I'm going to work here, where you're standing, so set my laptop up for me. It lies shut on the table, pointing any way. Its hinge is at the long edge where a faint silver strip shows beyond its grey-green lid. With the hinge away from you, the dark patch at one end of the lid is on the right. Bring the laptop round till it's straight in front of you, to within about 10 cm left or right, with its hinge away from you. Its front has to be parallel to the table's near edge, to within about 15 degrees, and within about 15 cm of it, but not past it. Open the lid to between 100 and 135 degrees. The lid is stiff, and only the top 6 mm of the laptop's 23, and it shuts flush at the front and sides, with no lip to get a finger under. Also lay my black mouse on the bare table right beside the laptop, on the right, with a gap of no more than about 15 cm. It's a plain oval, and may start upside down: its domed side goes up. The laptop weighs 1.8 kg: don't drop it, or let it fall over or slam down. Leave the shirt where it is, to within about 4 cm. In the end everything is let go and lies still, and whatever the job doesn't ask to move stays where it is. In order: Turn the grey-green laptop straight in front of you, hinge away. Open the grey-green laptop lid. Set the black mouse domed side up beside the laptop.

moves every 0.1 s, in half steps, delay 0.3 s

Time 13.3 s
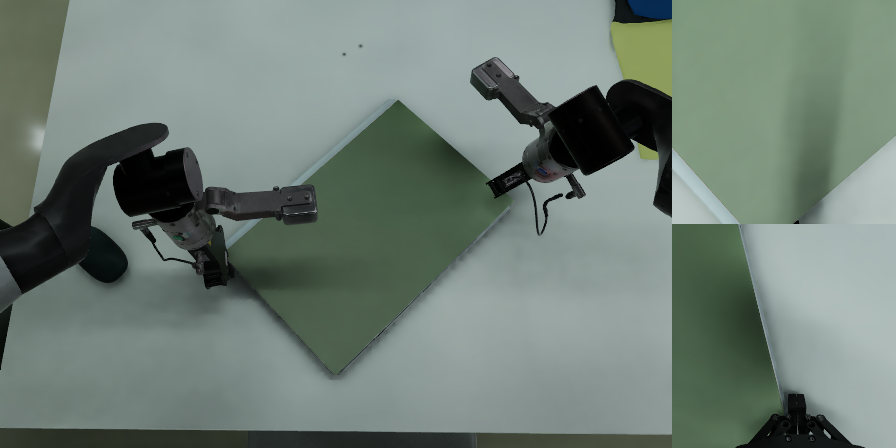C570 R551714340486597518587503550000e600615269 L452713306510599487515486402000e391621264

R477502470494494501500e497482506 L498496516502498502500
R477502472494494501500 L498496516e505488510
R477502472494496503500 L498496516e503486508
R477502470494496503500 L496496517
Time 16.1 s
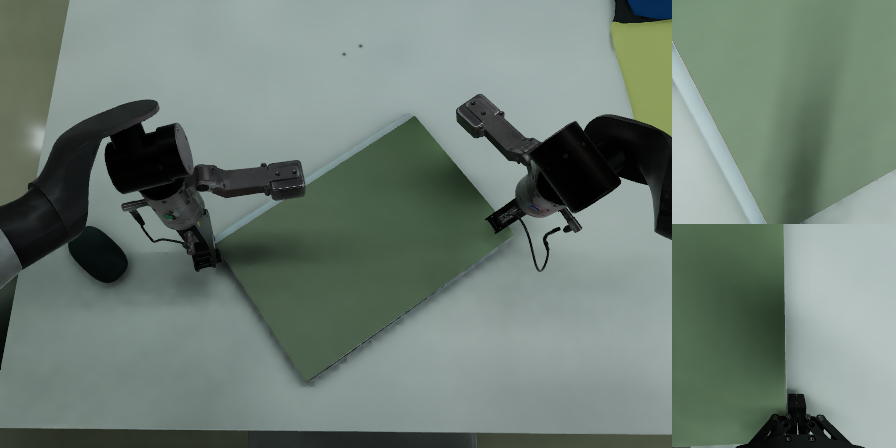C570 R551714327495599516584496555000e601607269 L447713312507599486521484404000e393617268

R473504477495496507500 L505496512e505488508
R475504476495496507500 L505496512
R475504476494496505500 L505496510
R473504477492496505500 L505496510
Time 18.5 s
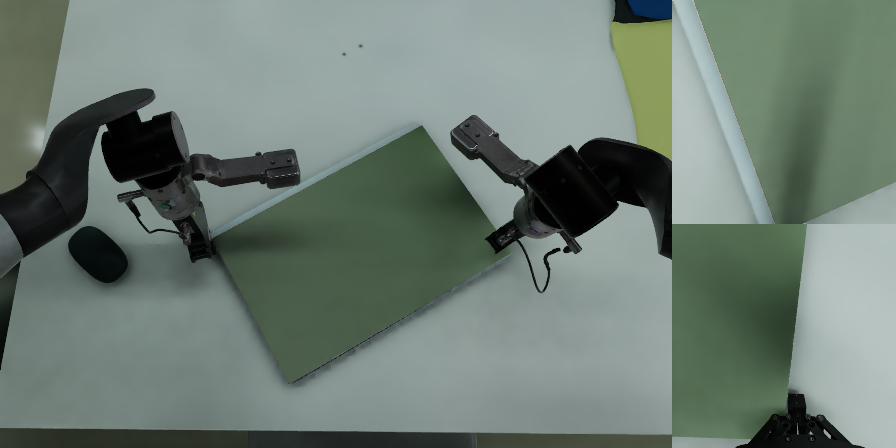C570 R551714321497599516582493557000e604606267 L445713315506599485524484404000e395615270

R472498467496494504500 L508496515
R472498467497496506500 L508494515502500500500
R471498469497496506500 L508494515
R471498471496496504500 L507494513502500500500
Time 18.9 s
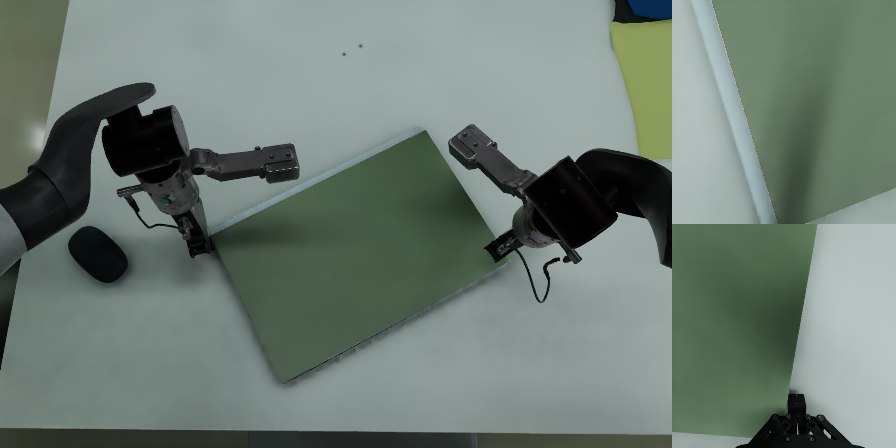C570 R550714318497599516581493558000e605606266 L444713316506599485525484405000e396615270

R473498471496496504500 L509496513e509486509
R473498469496494504500 L509496513502498498500e509486509
R471498469497494506500 L508496515
R471498469497496506500 L510494515
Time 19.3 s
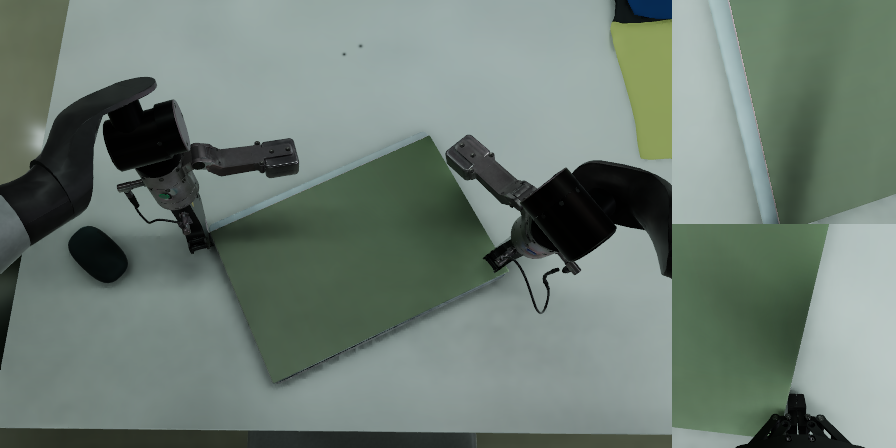C570 R550714314498599516580492559000e606606265 L444713318505599484527483405000e397614271

R471496469498496504500 L511494513502500500500
R473496471498496504500 L511494511
R473496473496496504500 L511496511
R473496475496496504500 L511496511
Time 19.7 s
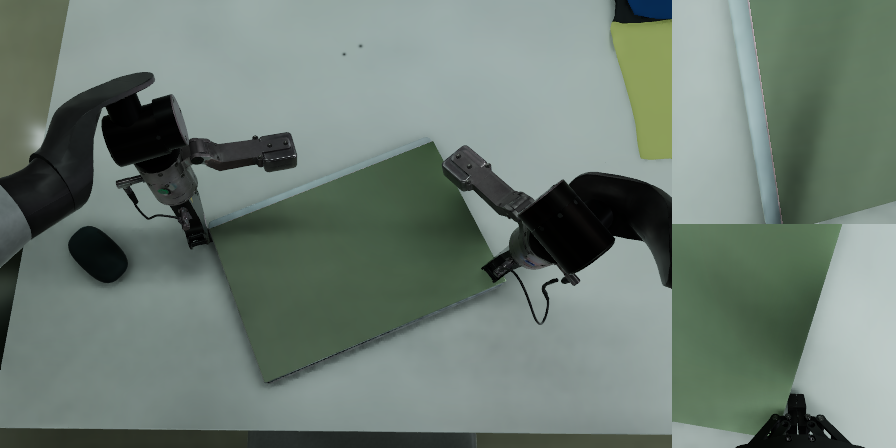C570 R549714311498599516579492560000e606606264 L443713319504599484528484405000e398613273

R473496475498496504500 L511496511502500500500
R473496473498496504500 L511496511
R473496473499496506500 L511496511
R473496475498496504500 L513494509500500498500
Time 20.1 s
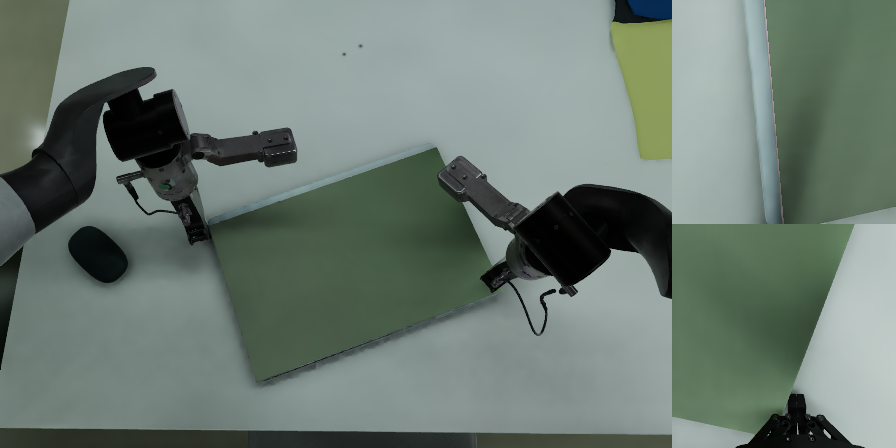C570 R548714307499599516579491561000e607606264 L443713321504599484529484406000e399613273

R475496476498496504500 L513494509e511488509
R473496477498496504500 L513494509
R473496475498496504500 L511494509502500500500
R475496474498496504500 L513494509
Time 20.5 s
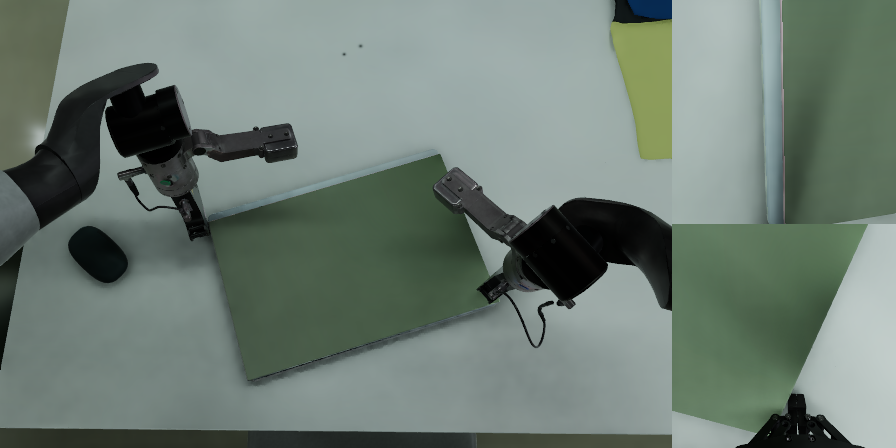C570 R547714304499599516578491562000e607606264 L443713322503599485531484406000e400613274

R475496474498496504500 L513494509
R475498474496496504500 L513494509500500498500
R475498472496496504500 L515496508
R473498471496496504500 L515496508
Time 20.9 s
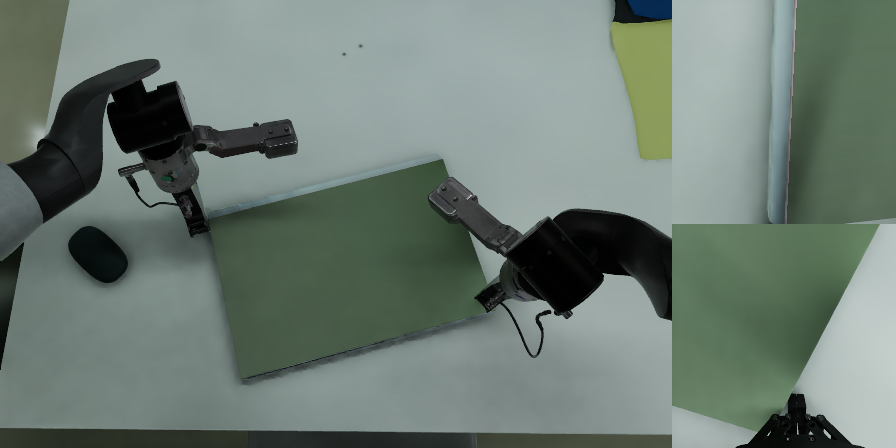C570 R546713301500599516577490563000e607606263 L442713324502599485532485406000e402612275

R472498467496496504500 L515494506500500498500
R473498469496496504500 L515494506
R500500500500500500500 L500500500500500500500
R500500500
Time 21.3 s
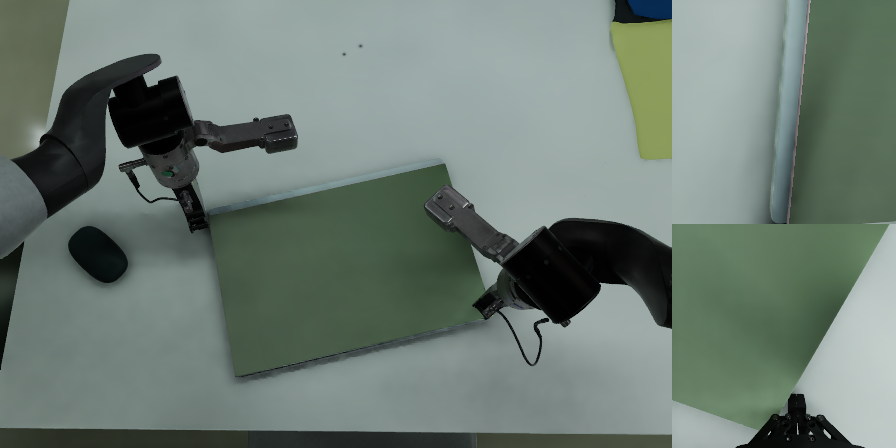C570 R545713299500599517576489564000e607606263 L442713325501599485533485407000e403612276

hold
hold
hold
hold
